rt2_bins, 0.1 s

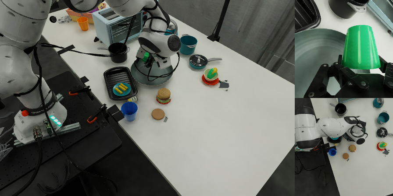R 602 34 75, 15 67 -72, 78 37 50, 78. Camera 44 -638 791, 39 48 -78, 78 -63 0

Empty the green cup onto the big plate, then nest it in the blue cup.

0 129 127 126 141 135 128 145
